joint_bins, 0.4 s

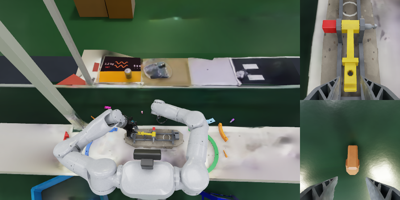R joints -5 -76 -29 -67 -28 -5 53, 565 -76 77, 45 -11 -89, 24 97 0, 33. L joints 41 -30 -25 -107 -22 32 -58, 351 102 139, 0 -54 -84, -100 0 0, 25. Camera -124 -32 1317, 53 4 -85, 3 -100 -2

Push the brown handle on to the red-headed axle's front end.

122 123 127 141 126 125 122 99 128 128 128 128 128 128 128 78
